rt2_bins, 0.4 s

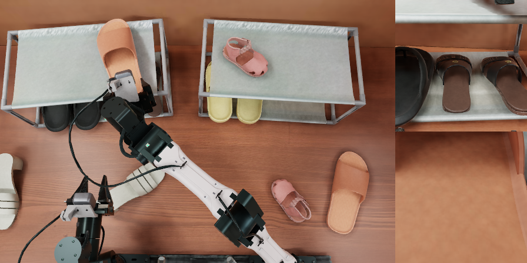R 491 201 238, 88 25 -40, 28 -96 1, 79. L 237 275 214, 100 2 -9, 2 -100 1, 45. Camera 152 6 969, 28 0 -96, 1 -100 0

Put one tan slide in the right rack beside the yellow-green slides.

0 129 128 126 128 130 128 90 128 128 128 128 128 128 131
